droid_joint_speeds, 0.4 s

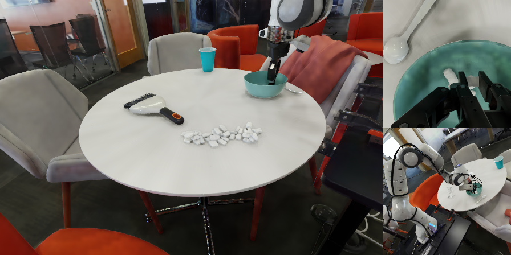R joints -23 37 4 -129 -11 167 -25, 494 -150 47, 0 0 -100, -25 97 0, 21. Camera 184 625 371, 60 -58 -55, -73 -68 -7

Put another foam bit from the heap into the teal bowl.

[0.00, 0.01, 0.00, 0.00, 0.00, 0.01, 0.00, 1.00]
